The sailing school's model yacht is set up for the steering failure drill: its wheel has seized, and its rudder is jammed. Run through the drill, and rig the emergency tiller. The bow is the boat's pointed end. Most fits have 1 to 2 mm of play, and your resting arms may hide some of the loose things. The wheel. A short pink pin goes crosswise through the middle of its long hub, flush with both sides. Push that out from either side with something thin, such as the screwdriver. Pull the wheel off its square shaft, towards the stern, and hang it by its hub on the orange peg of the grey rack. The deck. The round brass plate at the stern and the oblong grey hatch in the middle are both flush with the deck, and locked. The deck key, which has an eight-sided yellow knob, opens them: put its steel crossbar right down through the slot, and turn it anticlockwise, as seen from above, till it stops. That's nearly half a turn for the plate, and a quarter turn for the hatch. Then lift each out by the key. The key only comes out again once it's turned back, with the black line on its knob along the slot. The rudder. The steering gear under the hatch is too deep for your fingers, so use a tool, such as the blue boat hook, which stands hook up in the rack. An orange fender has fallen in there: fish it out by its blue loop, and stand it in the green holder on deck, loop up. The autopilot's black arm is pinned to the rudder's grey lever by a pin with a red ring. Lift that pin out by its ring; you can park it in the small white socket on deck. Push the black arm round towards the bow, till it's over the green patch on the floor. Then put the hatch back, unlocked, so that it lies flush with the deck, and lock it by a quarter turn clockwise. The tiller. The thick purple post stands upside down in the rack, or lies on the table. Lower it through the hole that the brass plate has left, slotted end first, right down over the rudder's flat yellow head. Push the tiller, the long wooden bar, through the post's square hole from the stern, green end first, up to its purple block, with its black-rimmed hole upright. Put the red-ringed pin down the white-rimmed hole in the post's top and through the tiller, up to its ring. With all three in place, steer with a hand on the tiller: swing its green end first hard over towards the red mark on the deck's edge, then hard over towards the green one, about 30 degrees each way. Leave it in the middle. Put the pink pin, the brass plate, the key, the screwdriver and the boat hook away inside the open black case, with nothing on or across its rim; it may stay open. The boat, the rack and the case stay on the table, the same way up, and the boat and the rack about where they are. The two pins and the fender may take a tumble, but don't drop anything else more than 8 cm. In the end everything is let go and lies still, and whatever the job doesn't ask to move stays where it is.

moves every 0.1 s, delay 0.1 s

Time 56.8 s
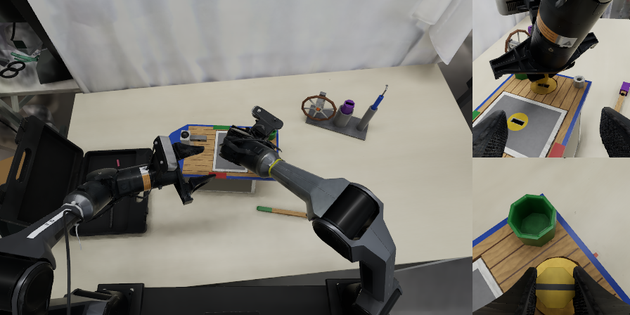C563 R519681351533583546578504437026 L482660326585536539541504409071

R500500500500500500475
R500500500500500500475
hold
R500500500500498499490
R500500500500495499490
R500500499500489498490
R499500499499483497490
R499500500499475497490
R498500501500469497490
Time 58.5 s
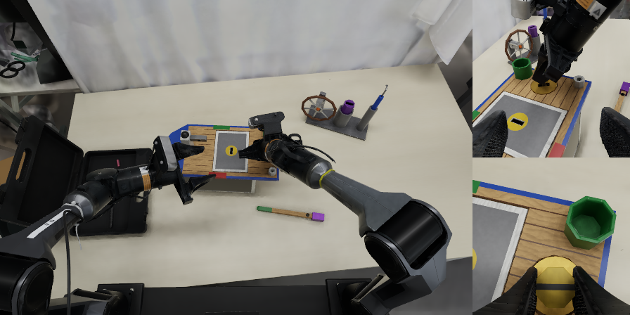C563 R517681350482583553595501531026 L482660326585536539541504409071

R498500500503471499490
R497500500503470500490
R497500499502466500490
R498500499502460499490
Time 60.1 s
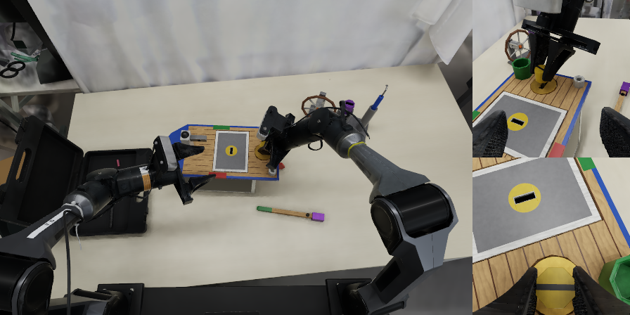C563 R516681348447582520537501593026 L482660326585536539541504409071

hold
R498500500500502500490
R498500499500505500490
R498500500500511501490
R499501501501516500490
R500501501501515500490
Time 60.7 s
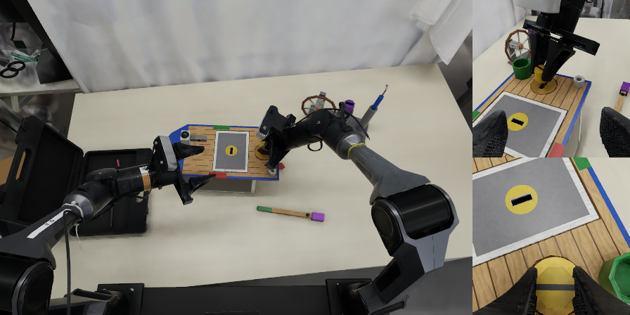C563 R516681348448582523542502591026 L482660326585536539541504409071

R500500501501512499490
R500500500501507499490
R500500500502503499490
R500498500
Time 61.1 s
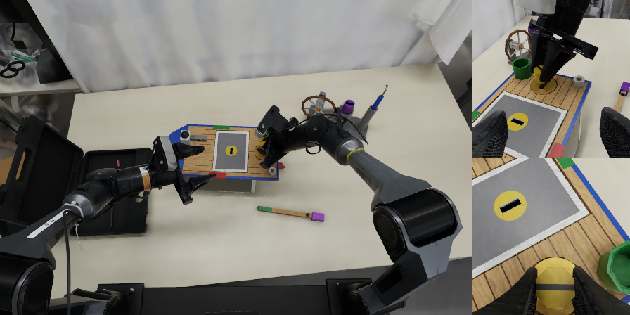C563 R516681348451582528553503584026 L482660326585536539541504409071

R500496500
R500491500
R500485499
R500481499
R500477499
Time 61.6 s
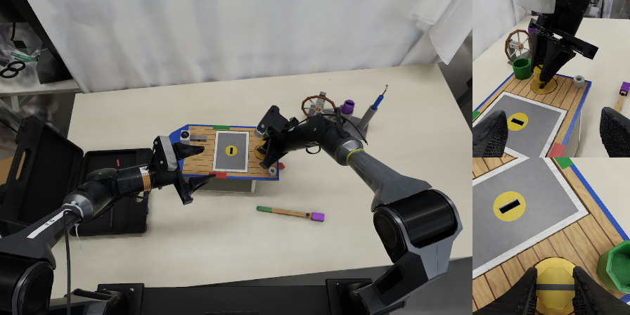C563 R516680348451583529554502584026 L482660326585536539541504409071

R500479499
R500482499
R500486500
R499489500
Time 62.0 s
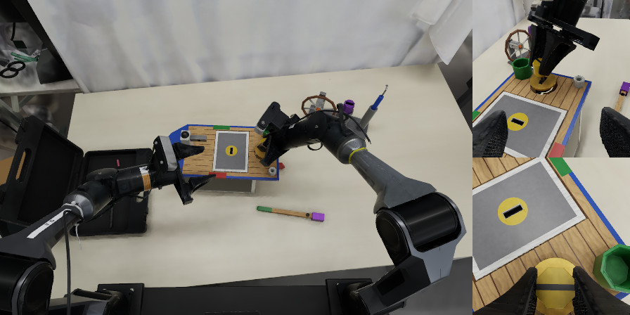C563 R516677348451583529554502584026 L482660326585536539541504409071

R500490500
R500490499
R500490499
R499492499
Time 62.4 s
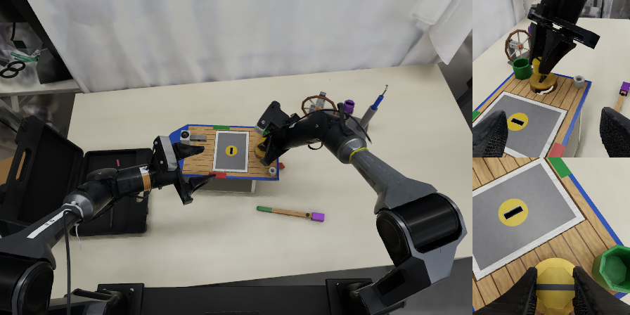C563 R516676348452583529554502584026 L482660326585536539541504409071

R499495500
R500497500
hold
hold
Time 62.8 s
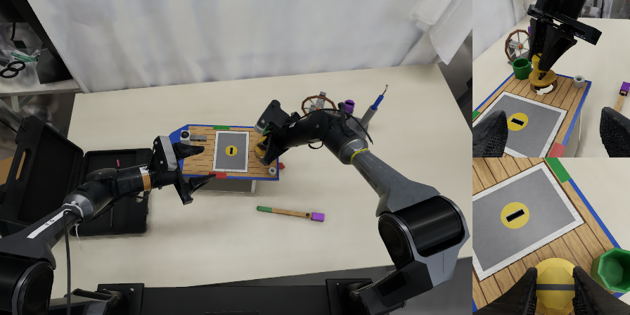C563 R516675348452582530553501585026 L482660326585536539541504409071

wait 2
R500499500 L505500493500502499500
R500498500 L509501485500504499500
R503493500 L521504467499508498500
R505489500501500499490 L531504452499512497500
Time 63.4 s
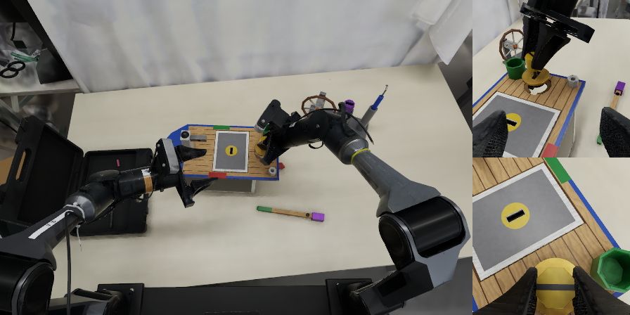C563 R516674348452582530553501585026 L485662322586536535537502407071

R517478498505498497490 L538508447500515496500
R529469495509496495490 L541512450500516495500
R545459493513494492490 L543519460500516495500
R555454490516492490490 L544527468499516496500
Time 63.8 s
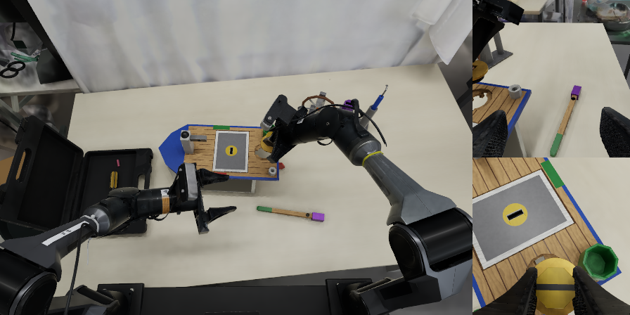C563 R523663347453581536550491586026 L500666305593532518519500402071

R560454487517491488490 L543534479500516496500
R561455486518490487490 L544537487501515496500
R555461485516489488490 L535527495502512495500
R549465483514488489490 L527518498502509496500
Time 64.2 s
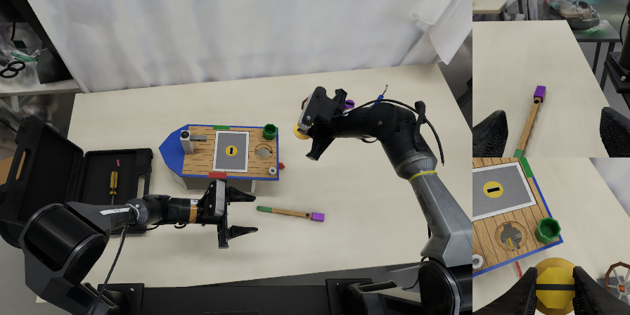C563 R541648345458577547541470586026 L512679299595531502503497400071

R532479479508487493490 L515506500502505496500
R518489475504487496490 L508499501502502497500
R498509467497485499490 L504496502
R485525461492484501490 L503495503
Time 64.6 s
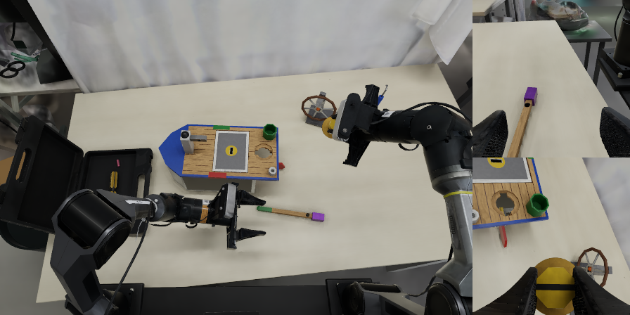C563 R552640338458576549526458587026 L517683298596529497498497400071

R471542455486483503490 L503495503
R464550452482483504490 L503495502
R459554450481482505490 L502496502
R458555449480482505490 L501498501
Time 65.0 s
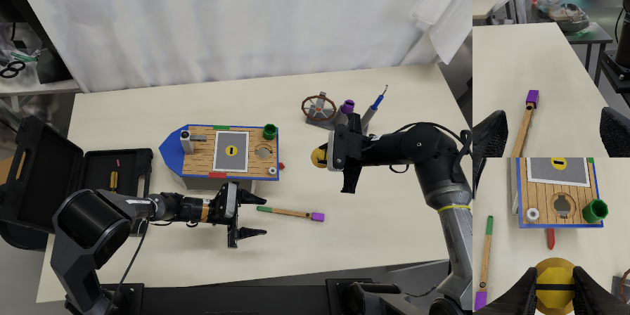C563 R546653323451582530510471595026 L517683299596528497498498400071

R458554448480483505490
R459554448480483505490
R464549456482486504490
R469542464484488504490
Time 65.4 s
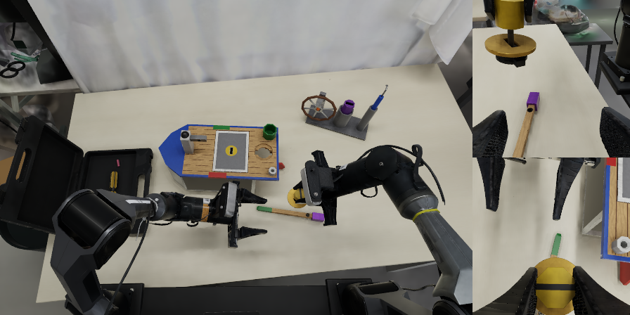C563 R533669305445584501490492599026 L517682299596528497498499400071

R480528478490493503490
R488517487493497502490
R494510493496499502490
R496507496497500501490
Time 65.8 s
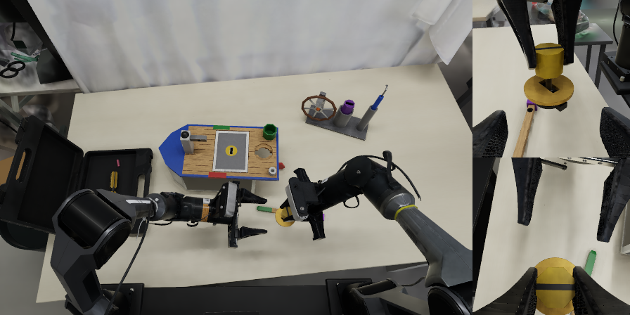C563 R528676298445583490482501598026 L517682299596528497498499400071

R497507496497500501490
R497506496496500501490
R498506496496500501490
R498506496496500501490
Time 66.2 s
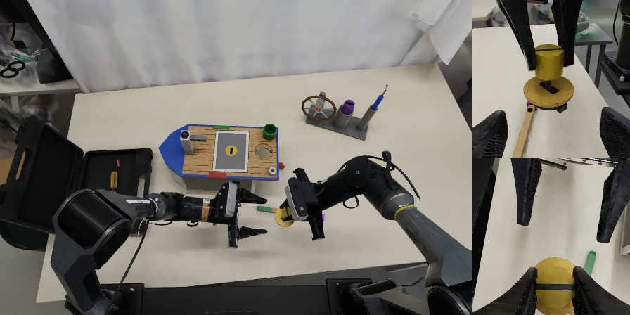C563 R528677298445583490482501598026 L517682299596528497498499400071

R498505496497500501490
R499503497
R499501499
hold
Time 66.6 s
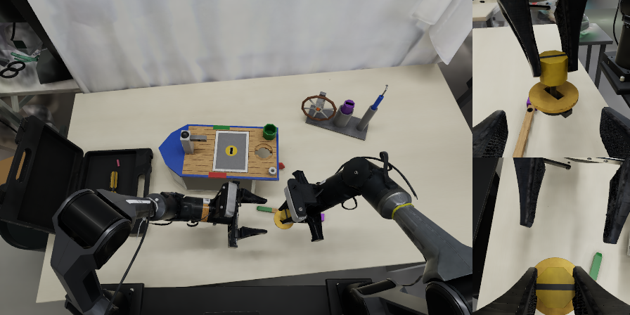C563 R527678297444582487482503598026 L517682299596528497498499400071

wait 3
L503501500
L507502499
L516504498
L523506498
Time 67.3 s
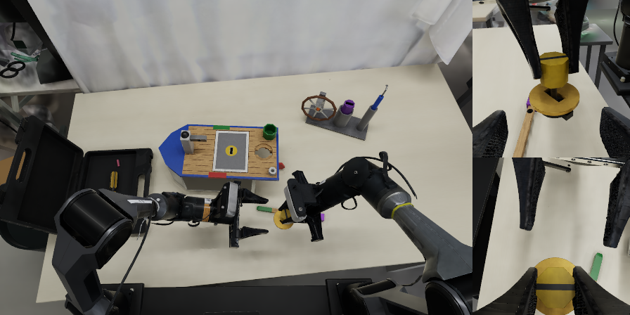C563 R527678297444582487482504598026 L519682299596527497497499400071

L527508498
L528510499
L523510499
L519509500
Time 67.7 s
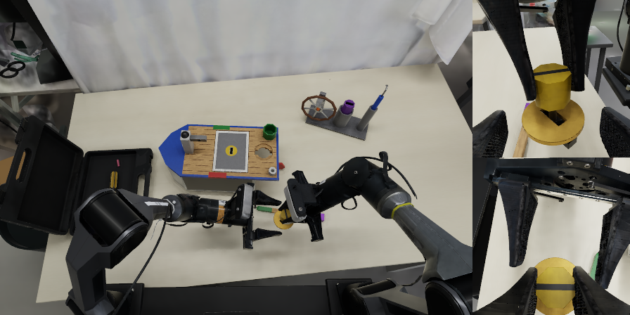C563 R527678297444582487482504598026 L529685298596527496497499400071

L512506501
L507505501
L503504501
L501503500
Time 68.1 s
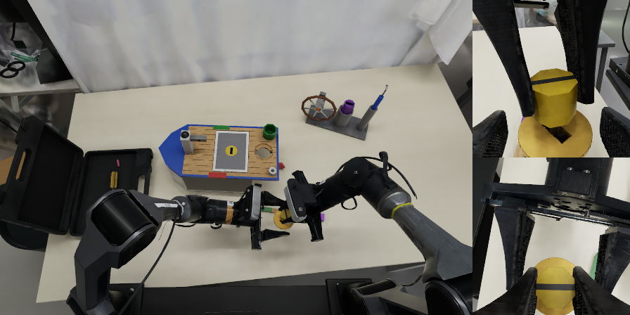C563 R527678297444582487482504598026 L531686299596527497497499400071

L501503500
L500503500
L500502500
hold
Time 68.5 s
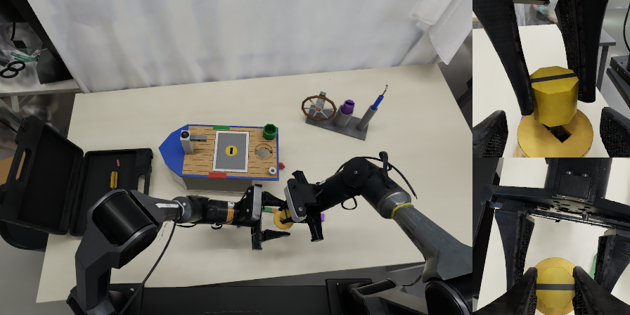C563 R527678297444582487482504598026 L532686299596528497497499400071

L500500500500500500460
L500500500500500500460
L500499500500500500460
L500499500500500500460
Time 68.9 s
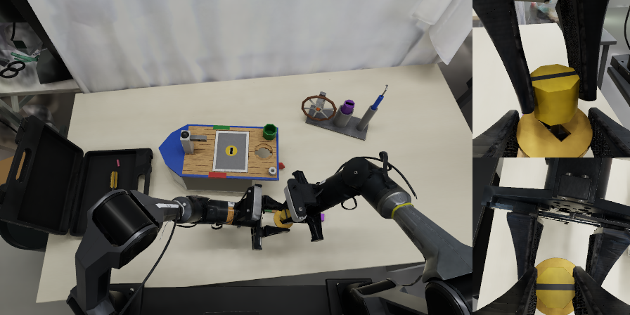C563 R527678297444582487482504598026 L532687299596528497498499400052

L500500500500500500460
L500500500500500500460
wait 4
R500500500500505500490
R500500500500510500490
R500501501501522500490
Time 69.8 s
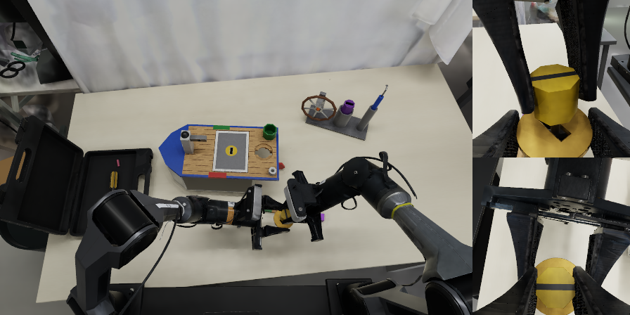C563 R527678297444582488484504599026 L532687299596528497498499400052

R500501502501532499490
R501501503501540499490
R502501504501544500490
R502501505501546500490
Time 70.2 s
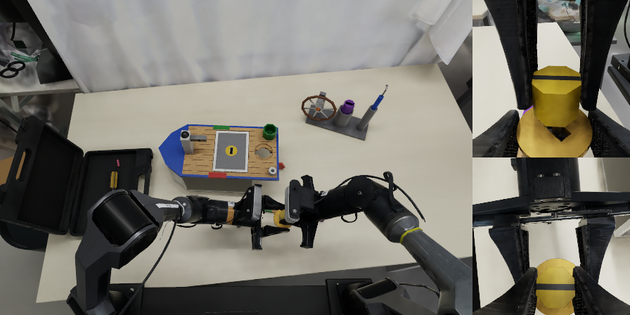C563 R526678298444583508517502599026 L532687299596529497498499400052

R503501505501545500490
R503500504501541500490
R504501503501534500490
R503500503502525501490
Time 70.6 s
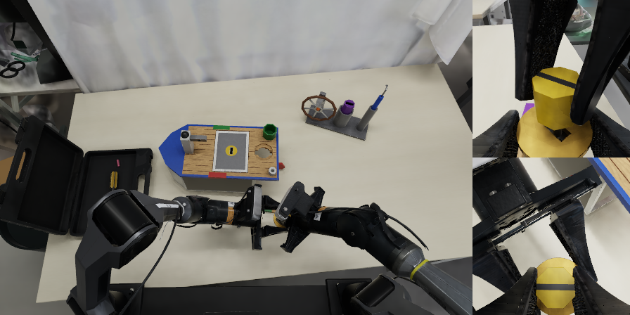C563 R526679299455584531558501581026 L532687299596529498498499400052

R503499503502518501490
R503499503502512501490
R503499503503507501490
R502499502503504501490
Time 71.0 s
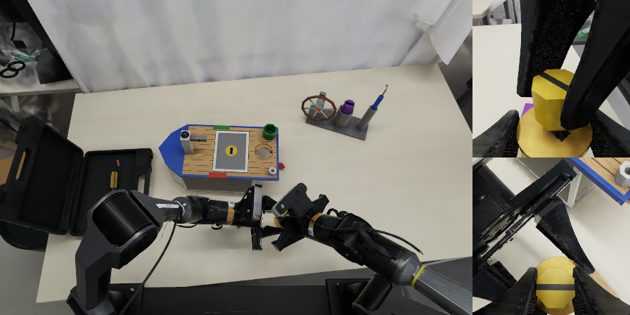C563 R526679299462584539574502567026 L532687298596529497498499400052

R502499502
R501499502
R501499502
R501498502
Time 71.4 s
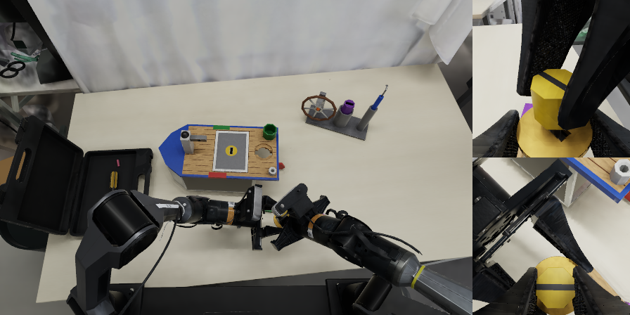C563 R527679299463584541575501566026 L532687298596529497498499400052

R501498502
hold
hold
hold
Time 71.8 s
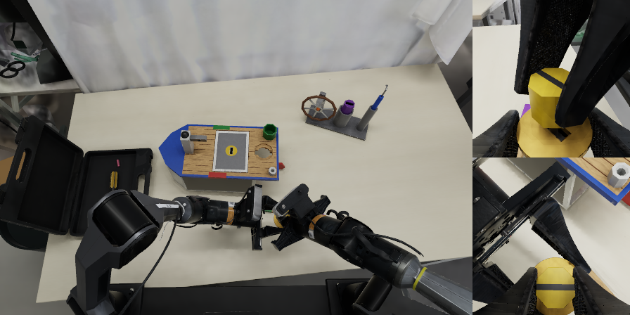C563 R527679299463583542575500566026 L532687298596528497497499400052

hold
hold
hold
R499500500499501500490
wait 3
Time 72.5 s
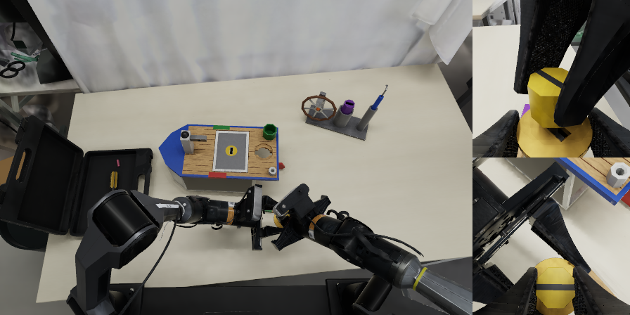C563 R527679300463583542576501565026 L532687298596528497498499400052

R500498500
R500497500
R500493500
R500489500
R499487500
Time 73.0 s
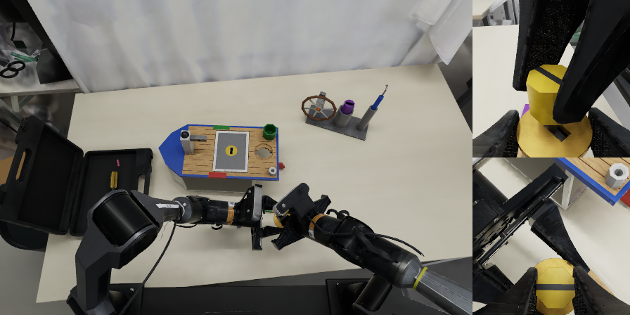C563 R527678300464583542576501565026 L532687298596528497498499400052

R499487500
R499490499
R499493498
R500496498
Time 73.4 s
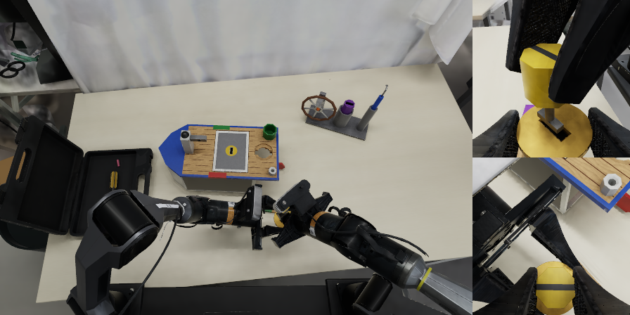C563 R527674300464583543576500565026 L532687299596528497498499400052

R499497498
R499498498
R499498499
R499498499
R500499499
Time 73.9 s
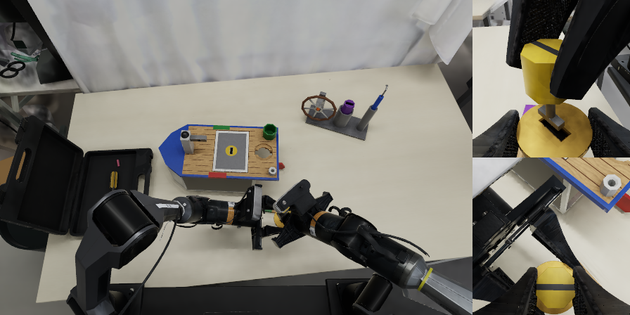C563 R527674300464583542576500565026 L532687299596528497498499400052

hold
hold
hold
hold
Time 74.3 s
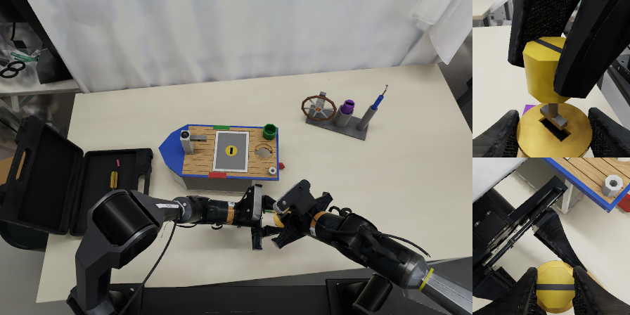C563 R527674300463583542576500565026 L532687299596528497498499400052

R500498500
R500496500
R499489502 L494500501
R498485504 L488500502
R489480515498496497490 L474500503499499500490
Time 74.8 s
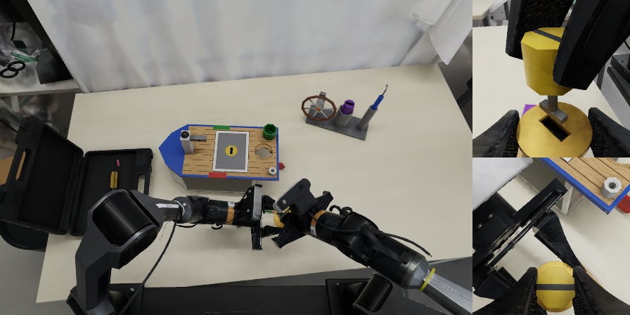C563 R526672300463583542575500566026 L531687299596528497498499400052

R482477526497492494490 L463498503499498500490
R472478541495486493490 L454489504497491501490
R466485550493481492490 L450481505494485502490
R464491557494477495490 L448476507491478503490
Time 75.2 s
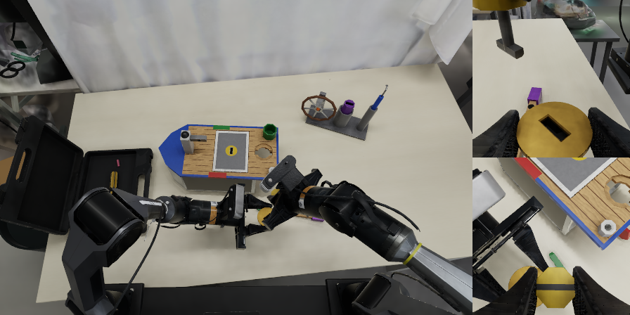C563 R519663309464586536568498573026 L519685299595530502503496400052

R464496561494475497490 L447475511488472505490
R468503560496474500490 L445481514486467506490
R471508558497473503490 L443486515485465507490
R476513551499474505490 L439494515484463507490
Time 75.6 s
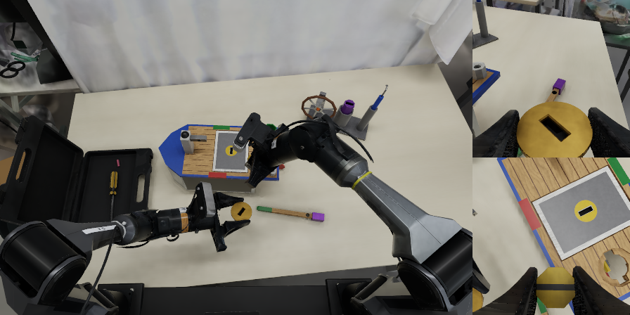C563 R506661329458588521546501589026 L502676301590535526532487406052

R479516544500476506490 L435498516483462507490
R481518533500478507490 L432503515482460507490
R482520526500480507490 L431506515481459507490
R484520518500483506490 L435508513482462506490
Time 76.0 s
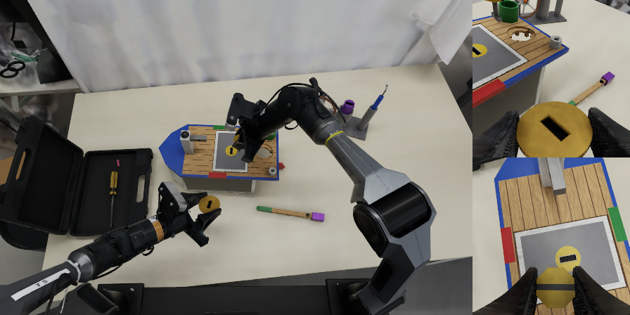C563 R497666345447585507517503599026 L479673306566549557573478435052

R487521513500486506490 L439509510482466506490
R491520507500490504490 L444508507484469505490
R495519504499494503490 L447506508486470505490
R498516503499497502490 L443502511487467505490
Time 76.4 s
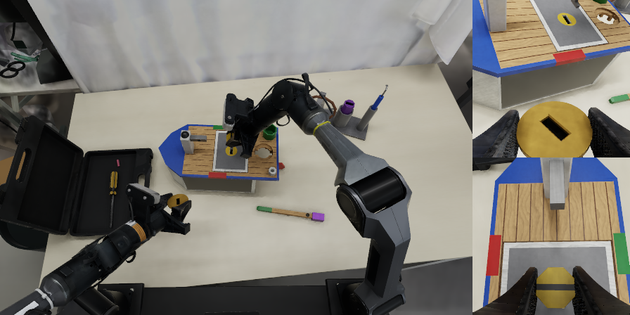C563 R493671347443582500504503600026 L462675308543562566590475465052

R500514503 L438500512486463506490
R501511503 L432500512486460507490
R502510502 L430500511485459508490
R502509501 L429500511485459508490
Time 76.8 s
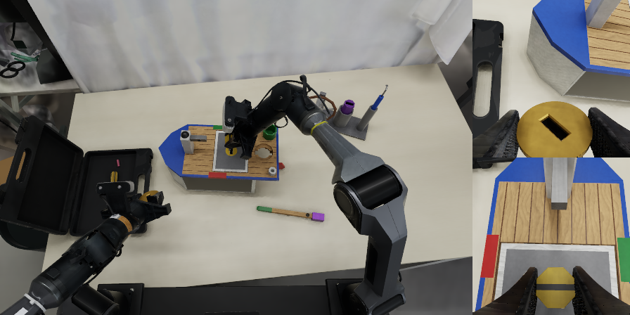C563 R492673348441581499501502600026 L442675311512574567597478508052

R502508501 L429501510484460508490
R503508501 L431509508483461507490
R503508501 L433516506484461506490
R502507501 L437527505484463506490
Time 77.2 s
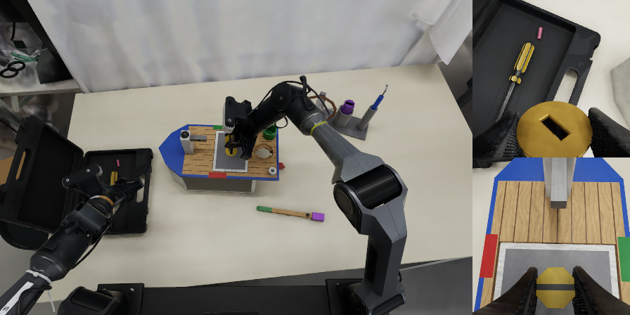C563 R492674348441581499502502600026 L420676314479583551585490552052

R501504500 L439533505486464507490
L442544505487467507490
L444551504487468507490
L454552504490474506490
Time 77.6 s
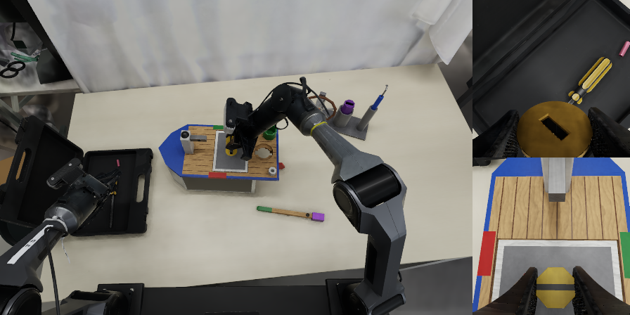C563 R493676348441581499502504600026 L401689315459588524558505581052

L463549504493479505490
L478541503496488504490
L488535502498493503490
L493525500499497502490
